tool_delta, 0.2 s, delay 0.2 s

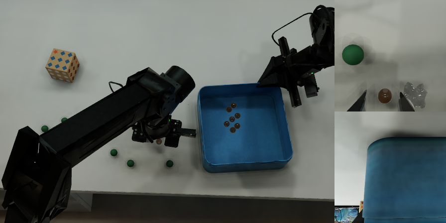R 199 817 429, -66 75 -4, 6 -1 -100, 3. L -40 855 305, -1 100 -1, 98 1 -18, 32. Camera 872, -2 91 40, 100 2 0

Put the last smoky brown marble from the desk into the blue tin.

R500500500500500500497 L500501503500499500501
